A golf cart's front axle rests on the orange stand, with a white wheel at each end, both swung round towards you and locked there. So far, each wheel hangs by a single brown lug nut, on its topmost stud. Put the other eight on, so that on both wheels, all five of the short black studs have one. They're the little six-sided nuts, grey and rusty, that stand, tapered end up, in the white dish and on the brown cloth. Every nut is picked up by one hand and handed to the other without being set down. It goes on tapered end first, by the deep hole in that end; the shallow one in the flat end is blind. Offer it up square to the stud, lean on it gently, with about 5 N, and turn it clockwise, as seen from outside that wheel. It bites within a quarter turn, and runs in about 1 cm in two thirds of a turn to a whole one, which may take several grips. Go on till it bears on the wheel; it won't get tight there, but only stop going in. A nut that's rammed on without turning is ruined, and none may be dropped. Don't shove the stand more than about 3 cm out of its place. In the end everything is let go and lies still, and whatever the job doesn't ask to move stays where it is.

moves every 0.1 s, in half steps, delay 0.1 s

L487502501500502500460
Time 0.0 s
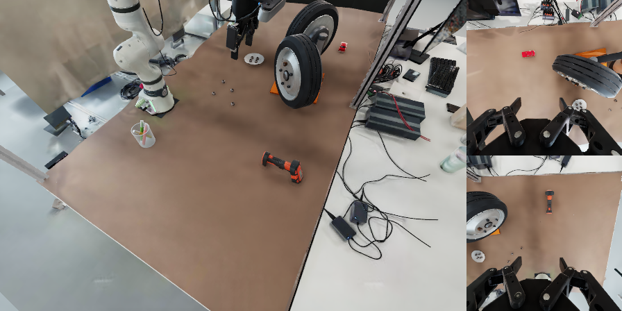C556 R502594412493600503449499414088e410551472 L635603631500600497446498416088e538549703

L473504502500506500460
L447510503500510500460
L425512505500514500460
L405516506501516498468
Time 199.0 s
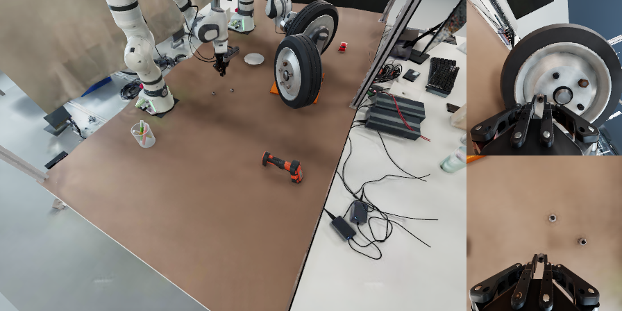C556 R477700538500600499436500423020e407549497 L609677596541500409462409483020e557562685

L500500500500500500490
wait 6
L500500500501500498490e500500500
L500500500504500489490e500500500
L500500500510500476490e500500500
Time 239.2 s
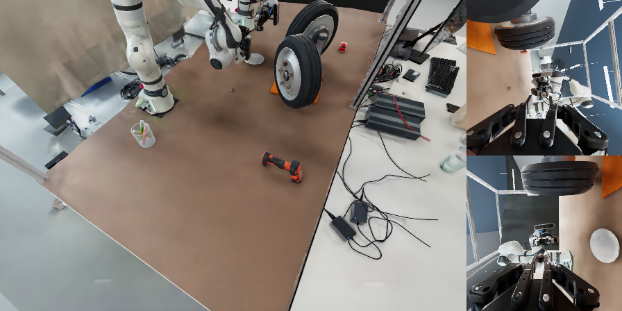C556 R515649568547499588500600501020e416551493 L526649584462499408491401505042e524547701

R504502495 L455504435510518517500
R504500495 L468506446510516513500
L474508451510512508500
L478506457509508506500
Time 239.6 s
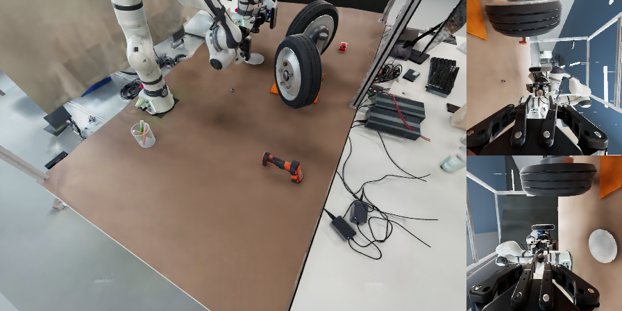C556 R516649568547500588499600500020e416552494 L520649576456498410498400503042e526548697

L481504462507506505500
L482504465506506502500
L485502466506504502500
L490502470
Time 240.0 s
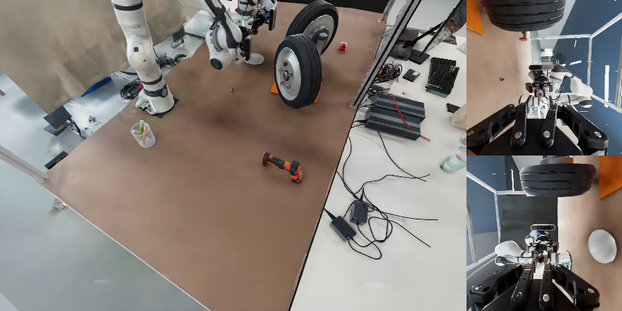C556 R516649568547501588499600500020e416552494 L517649573453499412499400502042e527549695

L491502468
L491502468
L494502472
L497502475
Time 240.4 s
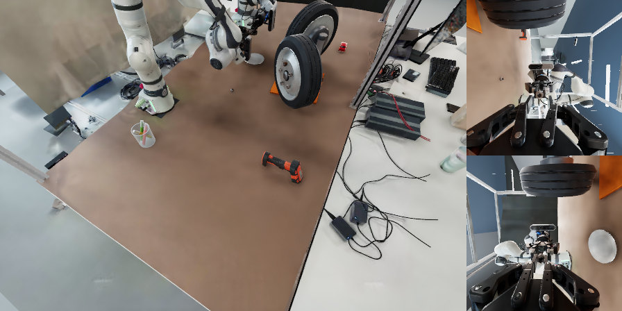C556 R516649568547501588499600500020e416552494 L516649572453500412499400501042e527549694

L498502478
L499502480
L499502480
L500500483
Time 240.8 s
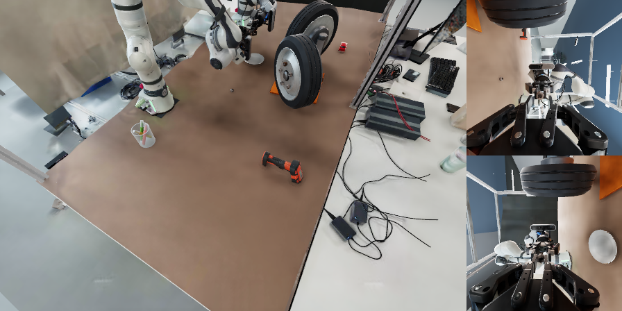C556 R516649568548501588499600500020e416552494 L515649570453500412499400500042e528549693

L503500488
L504500495
L504502500
L503502503
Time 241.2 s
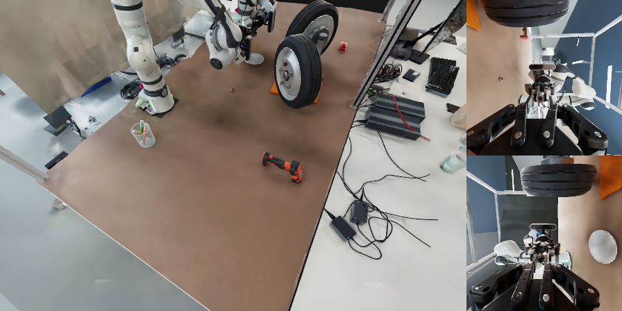C556 R516649568548501588500600500020e416552494 L515649568452501412500400499042e528550692

hold
hold
hold
hold
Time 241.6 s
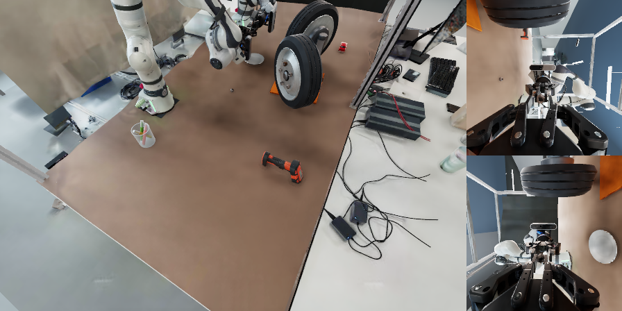C556 R516649568548501588499600500020e416552494 L515649568453501412500400499042e528550692

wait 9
L499498502498500499460
L499498502498500499460
L499496502498500499462
L499496502498500499471
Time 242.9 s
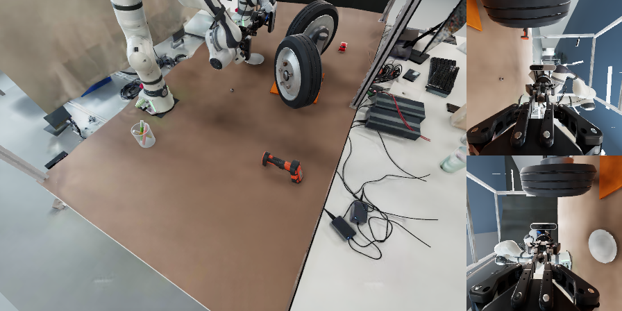C556 R516649568548501588499600500020e416551493 L515650568453501412500400499025e528550692

L499498502498500499480
L499498502498500499480
L499498502498500499480
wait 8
R501500498500500500520
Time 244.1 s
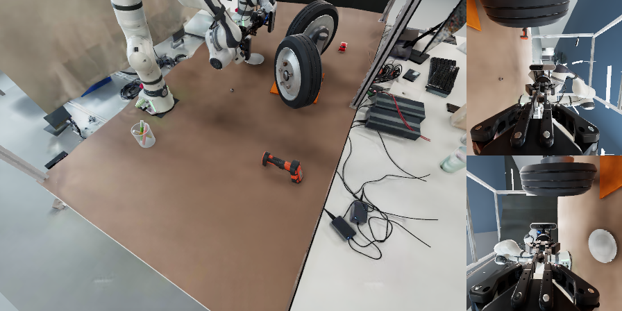C556 R516649568547501588499600499020e416551493 L515649569452500412500400500020e528550692

R501500498500500500520
R501500498500500500520
R501500498501500498511
L503498497
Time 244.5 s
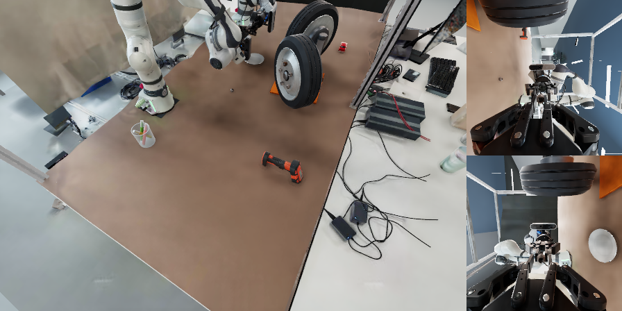C556 R516649568547501588499600500039e416551493 L515649569452500412499400500020e528550692

L501498496
L501498496
L501500496
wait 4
R497502492 L508500507
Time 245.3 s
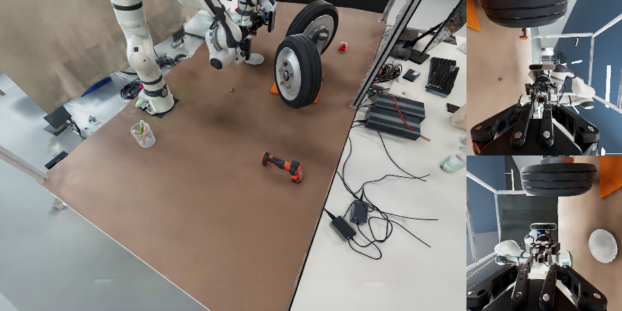C556 R516649568547500588499600500039e416551493 L515649569453500412500400500020e528550692

R491504484 L515500517
R484506470493498508500 L527504534505492509490
R478508459487494516500 L535506553509486516490
R469508447481492527500 L548510569510480523490
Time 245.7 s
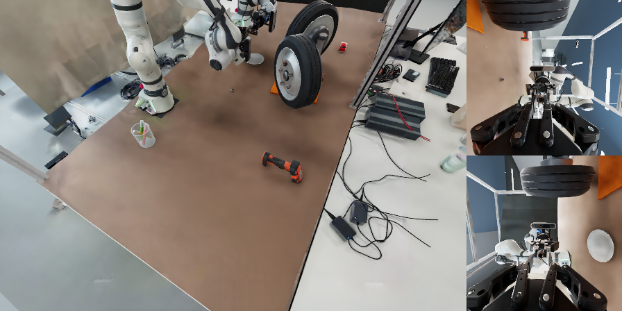C556 R515650565546502589499600499039e415551493 L518650570455500411502400498020e528550693

R467506437473492535500 L557510579510474528490
R471500448477494530500 L546506568508478524490
R469502447476496527500 L551508566508478524490
R468510444476496527500 L557510563507480526490
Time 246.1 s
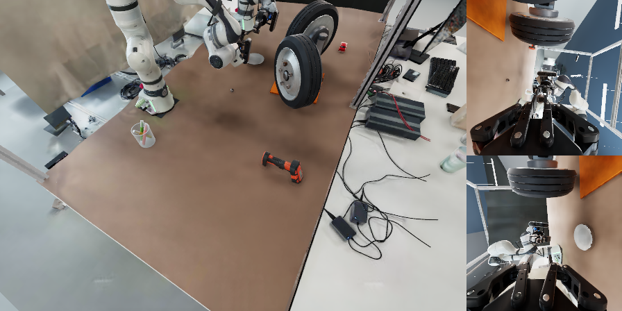C556 R511652558540516590486598488039e409549490 L526652579465501406515401493020e526548697

R468518444476496529500 L560512560505480526490
R470524441474496528500 L568516561504478527490
R470526439472496528500 L572520558503476529490
R473526442473496526500 L567520553504478527490
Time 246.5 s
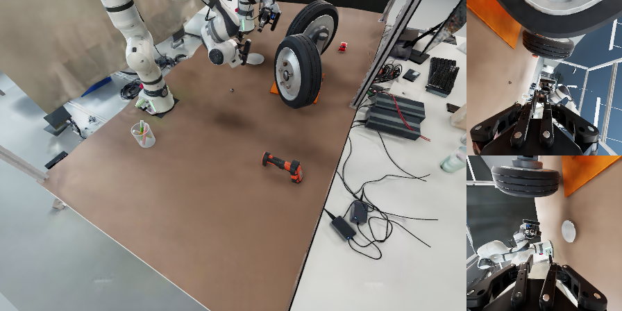C556 R506656550533531589475594476039e403548488 L536655587476501403529405492020e526548700

R476530441473498526500 L571522550503478529490
R478534442470500527500 L574524547502476529490
R479534444471500525500 L571524543502478529490
R480536447470500522500 L575530538500476528490
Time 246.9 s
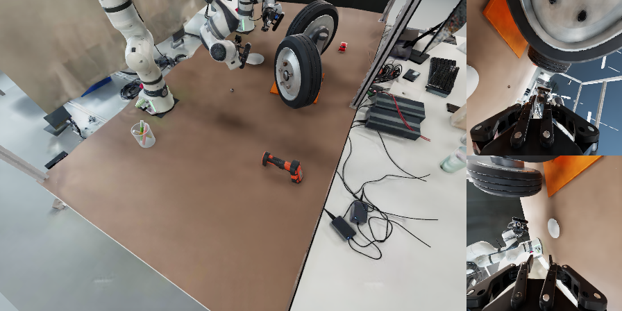C556 R501661541524547585465586463039e400547487 L547658594488501401543410494020e528548701

R482540448468502522500 L578536535499476530490
R485538451469502520500 L576538530500478528490
R487542452467504519500 L580542525499478530490
R489546453465504518500 L584542521498476532490
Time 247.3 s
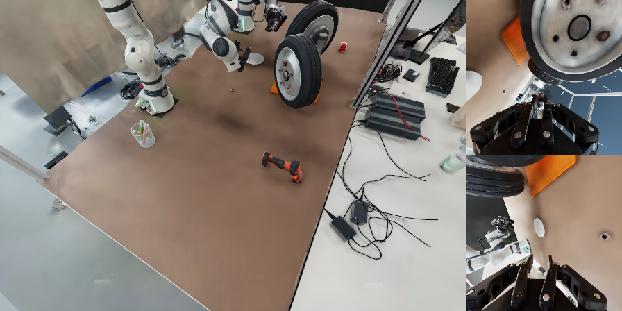C556 R497668534516561578457575450039e399547486 L559662600500500400556417499020e533549700

R491544458466506516500 L582540515497478529490
R492550460464506514500 L587542504495478528490
R493556463463508513500 L592544496495476530490
R494556465465508512500 L588544490495478528490
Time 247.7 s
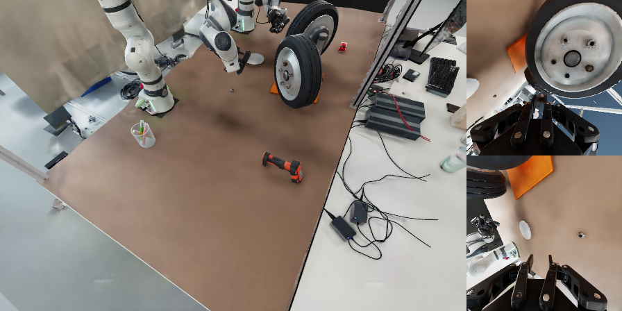C556 R494675527511573567452563439039e399547487 L571666603512500401568427508020e539551698

R494568465460510514500 L589544477494476532490
R496578462455512515500 L589542466491474533490
R502562473464510509500 L566534468494480526490
R504564480464512509500 L548530461492480527490
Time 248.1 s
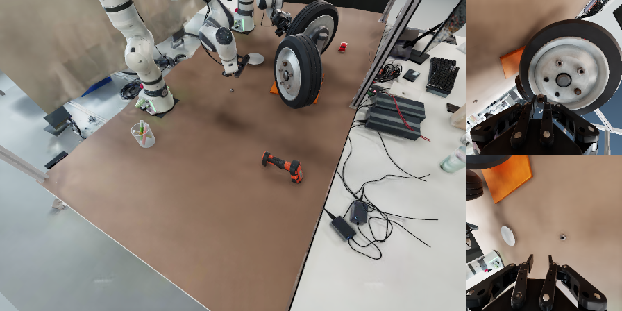C556 R491685521506585552446546430039e401547488 L584669602525500403576439520020e546554694

R507562483465512508500 L536526458492480527490
R508558486465512506500 L524524460492482525490
R509554493466512504500 L515522463494484521490
R512548498469514503500 L510522470494486519490
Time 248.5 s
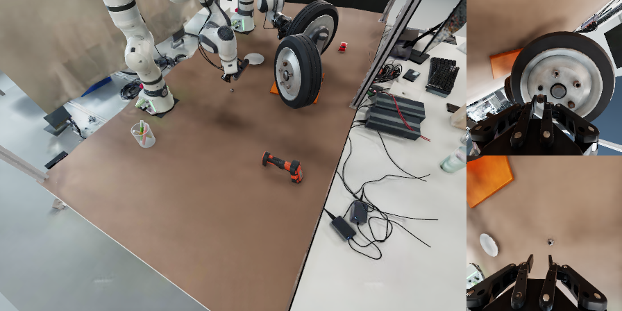C556 R490694517503593537441531426039e406548490 L591670598536499407581450532020e549556690

R514540501471514502500 L507520472496488516490e524516488
R515532506476512501500 L503520477497492512490e524514492
R514526508477512499500 L502520484490496530490
R516522508477512499500 L504520489483498549490
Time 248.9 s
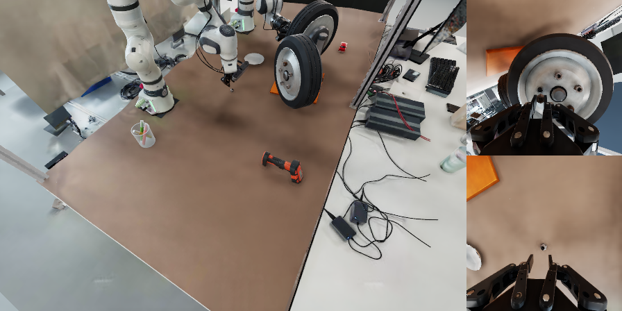C556 R489700516501597523437518425039e411550492 L591671595542498409583459539020e550557689

R517518511477514499500 L504520491475498563490
R516518513477514499500 L502520490473500569490
R519512512484512498500 L499520491480500550490e535514510
R521510513482512497500 L499520491471502573490e541514516
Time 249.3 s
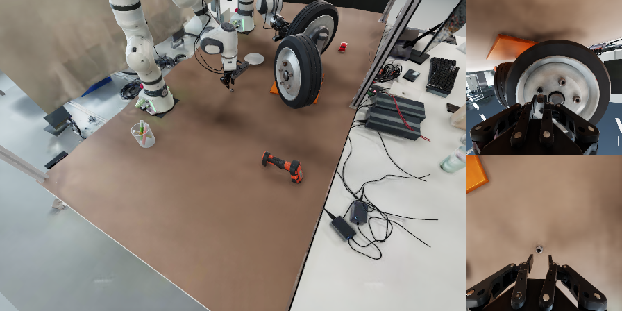C556 R488703515499599511433507426039e413551493 L592671595543498410590490543020e551557690

R525510512477514497500 L499520491458502600490
R527506513482512497500 L499518491444504624490
R525502518491508496500 L496516488437504637490
R523500518496506499500 L494516487435506642490
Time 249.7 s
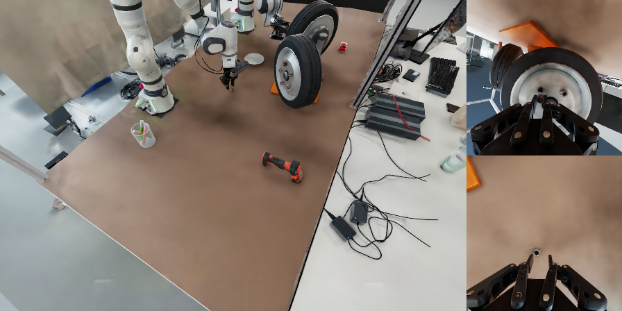C556 R488705514499600501430500429039e415551494 L593671595544499410581544539020e555558693

R523498513 L493516486434506644490e565526543
R523496513 L493514484432506645490e572530552
R522496515 L497512486431506647490
R518496516 L501512487431504647490
